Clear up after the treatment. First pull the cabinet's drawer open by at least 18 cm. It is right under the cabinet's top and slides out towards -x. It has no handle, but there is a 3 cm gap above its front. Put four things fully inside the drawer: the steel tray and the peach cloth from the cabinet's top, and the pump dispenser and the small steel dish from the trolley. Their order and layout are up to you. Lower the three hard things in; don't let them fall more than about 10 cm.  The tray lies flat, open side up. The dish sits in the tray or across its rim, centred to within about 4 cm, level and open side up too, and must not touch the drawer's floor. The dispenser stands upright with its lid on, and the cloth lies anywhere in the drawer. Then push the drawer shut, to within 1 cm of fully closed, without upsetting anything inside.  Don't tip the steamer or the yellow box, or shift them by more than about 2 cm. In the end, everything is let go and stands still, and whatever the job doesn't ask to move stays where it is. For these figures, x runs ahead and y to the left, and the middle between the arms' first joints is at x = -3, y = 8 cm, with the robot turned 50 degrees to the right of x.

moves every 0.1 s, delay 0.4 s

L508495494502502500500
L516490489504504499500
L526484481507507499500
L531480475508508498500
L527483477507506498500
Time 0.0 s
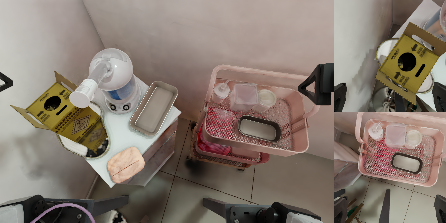C567 R578580295499589545600501500090 L402578300500588547600501498090

L526485478506506497500
L526487479505506497500
L526489480504506498500
L524490480504505499500
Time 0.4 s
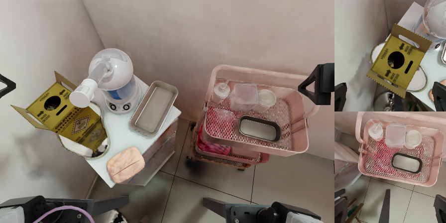C567 R578580295499589545600501500090 L409573295504584554599502490090

L519492482504503499500
L516493484503502499500
L514495486503502500500
L513497487502502500500
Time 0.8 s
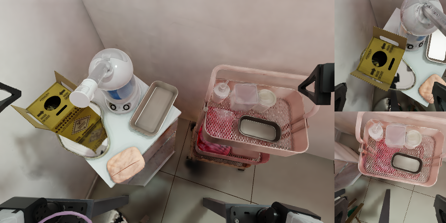C567 R578580295499589545600501500090 L419569289512581558598500479090

L512499489502501501500
L511500489502501501500
L511502490501501501500
L509502491501500501500
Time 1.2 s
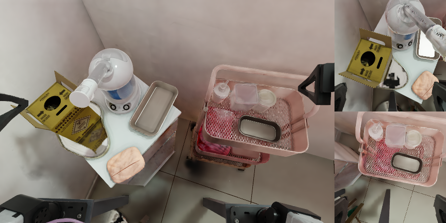C567 R578580295499589545600501500090 L426566284517579560596501472090

L509502491501500502500
L509503491501500502500
L509504491501500502500
L507505492501500502500
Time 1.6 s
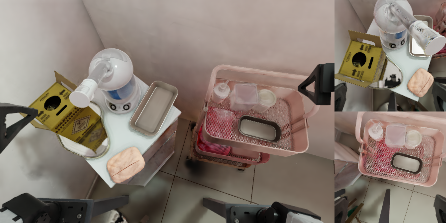C567 R578580295499589545600501500090 L432566281520578560594502466090

L508506492501500503500
L509506492501501503500
L510507492500501503500
L510509493500501503500
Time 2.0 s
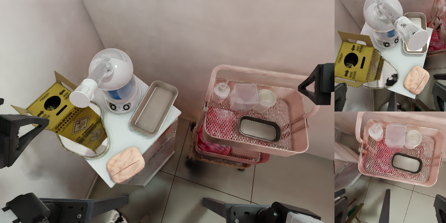C567 R578580295499589545600501500090 L437567277522578558592504460090

L512512492500502504500
L514514492499503505500
L516516492499503506500
L518517492499503506500
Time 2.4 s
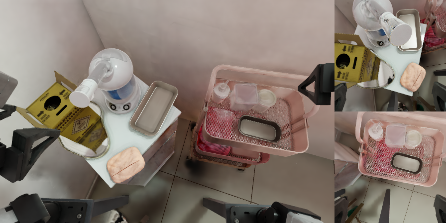C567 R578580295499589545600501500090 L442569274524578557589506455090

L521522492499504508500
L523524492500504508500
L525527494501503508500
L527529496503502508500
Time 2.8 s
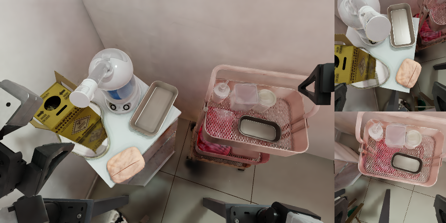C567 R578580295499589545600501500090 L448573270525580554585508448090

L523522499504501505500
L523524502505500506500
L523526503506499507500
L525532503507499508500
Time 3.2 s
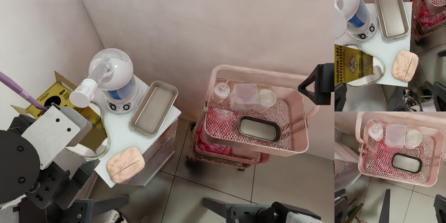C567 R578580295499589545600501500090 L457583266520585548578516440090

L520524504506499506500
L518524507507497506500
L519525509509497506500
L521534508509497509500
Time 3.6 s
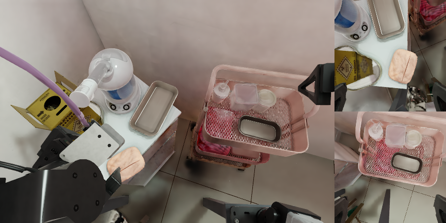C567 R578580295499589545600501500090 L464592264513586549574524437090

L515527507508497507500
L515525508509497507500
L516525509510497507500
L516527508509497508500
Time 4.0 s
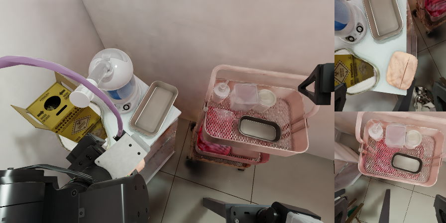C567 R578580295499589545600501500090 L471602264506585552571534438090

L516532508509497510500
L517531509510497510500
L514524508509497508500
L517524508509498507500
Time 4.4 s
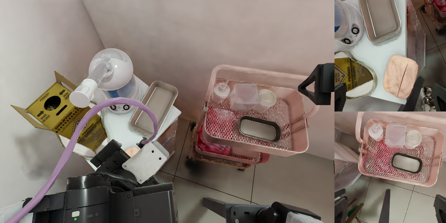C567 R578580295499589545600501500090 L476611265498583556568542440090

L520523508510498507500
L517516508509498505500
L517521507509498508500
L516523508510498509500
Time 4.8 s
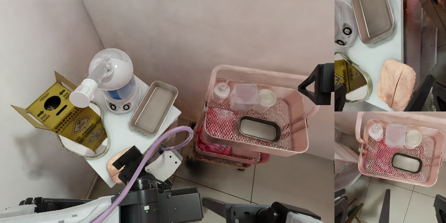C567 R578580295499589545600501500090 L481625266486579560562554444090

L513516507509499507500
L510521506509499510500
L511521507509499511500
L515527508510498513500
